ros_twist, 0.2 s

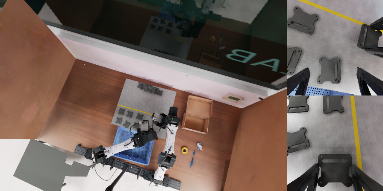R 411 -116 164, -4 55 -83, 100 -2 -6, 49. L 330 -60 174, 53 0 -85, 30 -93 19, 70. Camera 228 -86 1475, 25 10 -96, 31 -95 -1

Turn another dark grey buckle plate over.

right_twist: {linear: {x: -0.001, y: 0.001, z: -0.047}, angular: {x: 0.00, y: 0.01, z: 0.00}}
right_gripper: {position: 0.006}
left_twist: {linear: {x: -0.029, y: -0.003, z: -0.074}, angular: {x: 0.33, y: 0.01, z: -0.13}}
left_gripper: {position: 0.070}
